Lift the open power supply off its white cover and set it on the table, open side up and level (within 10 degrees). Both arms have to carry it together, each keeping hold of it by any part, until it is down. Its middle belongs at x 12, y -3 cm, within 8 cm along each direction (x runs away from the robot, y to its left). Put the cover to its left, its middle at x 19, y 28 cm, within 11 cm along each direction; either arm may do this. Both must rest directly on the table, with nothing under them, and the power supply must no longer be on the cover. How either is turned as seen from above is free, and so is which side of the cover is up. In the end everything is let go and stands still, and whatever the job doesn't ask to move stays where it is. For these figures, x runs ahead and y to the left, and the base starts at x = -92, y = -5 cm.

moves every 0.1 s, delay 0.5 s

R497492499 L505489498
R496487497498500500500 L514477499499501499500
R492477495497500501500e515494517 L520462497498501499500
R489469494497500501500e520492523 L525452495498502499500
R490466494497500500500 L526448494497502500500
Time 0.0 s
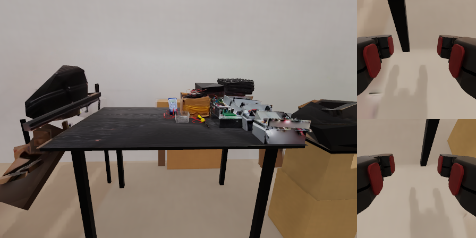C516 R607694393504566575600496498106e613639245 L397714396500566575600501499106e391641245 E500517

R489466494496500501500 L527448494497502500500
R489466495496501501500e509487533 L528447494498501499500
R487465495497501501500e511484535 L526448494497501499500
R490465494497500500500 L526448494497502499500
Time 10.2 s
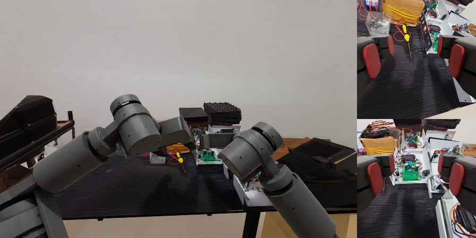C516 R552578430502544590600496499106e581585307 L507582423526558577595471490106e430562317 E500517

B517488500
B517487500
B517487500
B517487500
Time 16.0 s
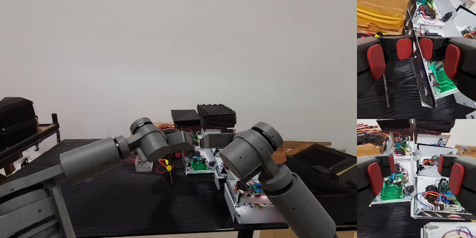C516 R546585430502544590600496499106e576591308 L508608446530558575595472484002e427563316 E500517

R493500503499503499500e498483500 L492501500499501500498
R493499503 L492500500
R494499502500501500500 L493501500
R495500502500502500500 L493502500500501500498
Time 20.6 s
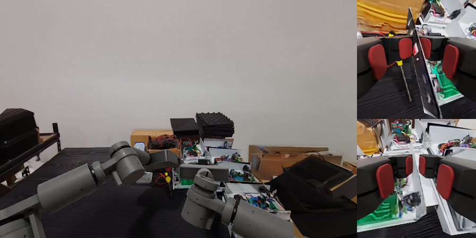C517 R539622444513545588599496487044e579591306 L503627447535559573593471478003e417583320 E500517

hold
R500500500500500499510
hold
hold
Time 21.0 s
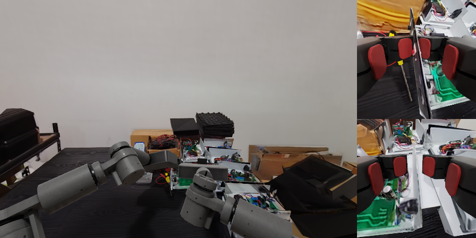C517 R538622445513544589599497487048e578591306 L502627448535559573593471479002e417583320 E500517

R500500500500500501517
hold
R501499500500500500510
hold
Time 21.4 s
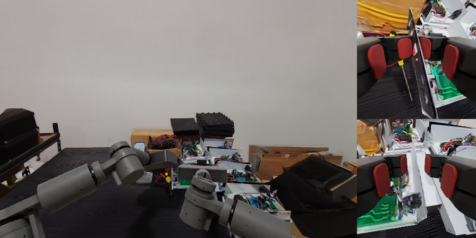C517 R538623444513545589599497487020e578591306 L502627448535559573593471479002e417583320 E500517

hold
R500500500500500500517
hold
R499499500500499500513
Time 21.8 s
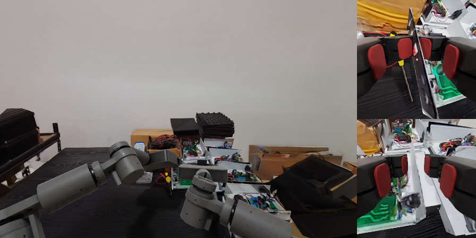C517 R538623444513545589599497487046e578591306 L503627447535559573593471479002e417583320 E500517

hold
hold
R500500500500500500520
hold
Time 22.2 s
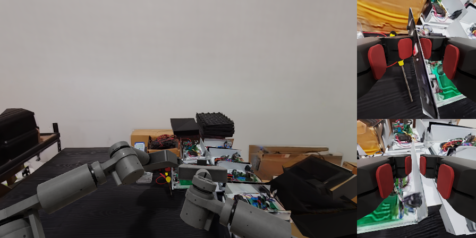C517 R538623444513545589599497487047e578591306 L502627448535559573593471479002e417583320 E500517

R500499500500500500512
hold
hold
R500500500500500500518
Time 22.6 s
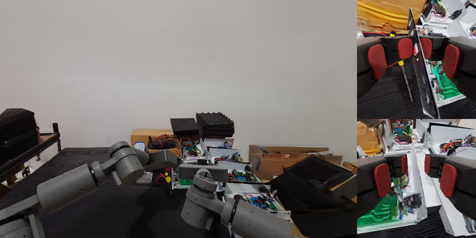C517 R538623444513544589599497487029e579591307 L502627448535559573593471479002e417583320 E500517

hold
R500499500500500500510
hold
hold
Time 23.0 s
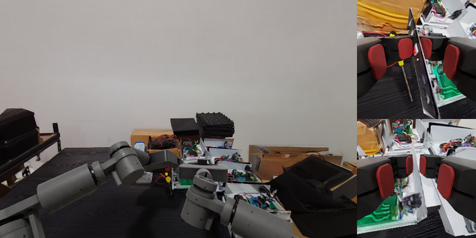C517 R538623444513544589599497487047e579591307 L502627448535559573593471479002e417583320 E500517

R500500500500500500518
hold
R500500500500500500509
hold
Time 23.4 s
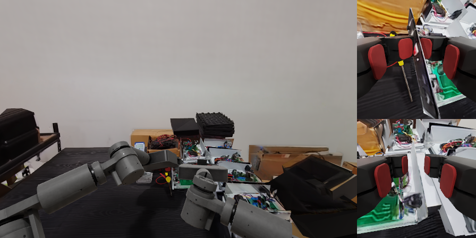C517 R538622444513544589599497487023e579591307 L502627448535559573593471479002e417583320 E500517

hold
R500499500500500500517
hold
R500499500500500500508
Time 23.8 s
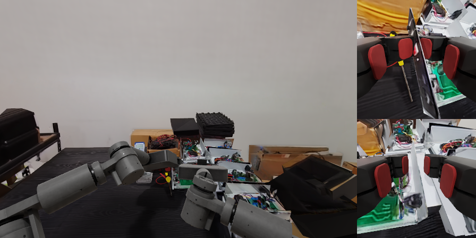C517 R538622444513544589599497487047e579591307 L502627448535559573593471479002e417583320 E500517

hold
hold
R500500500500500500517
hold
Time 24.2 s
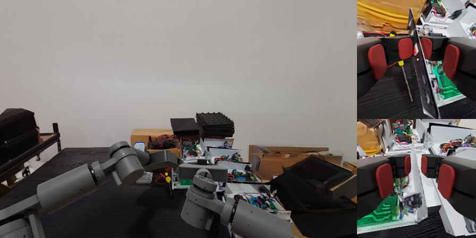C517 R538622444513544589599497487046e579591307 L502627448535559573593471479002e417583320 E500517

R500499500500500500510
hold
hold
R500500500500500500517
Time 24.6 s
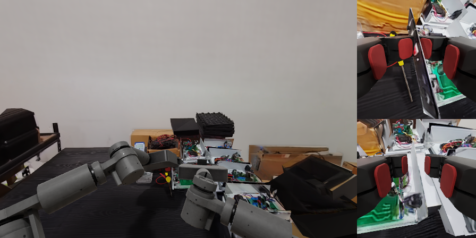C517 R538622444513544589599497487032e579591307 L502627448535559573593471479002e417583320 E500517

hold
R500499500500500500515
R500500500
hold
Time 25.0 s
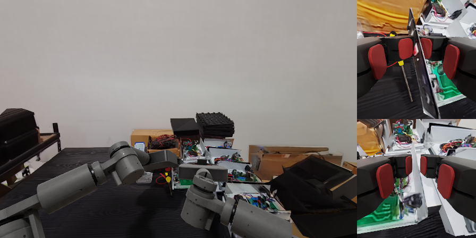C517 R538622444513544589599497487048e579591307 L502627448535559573593471479002e417583320 E500517

R499499500500500500512
hold
R500499500500500500517
hold
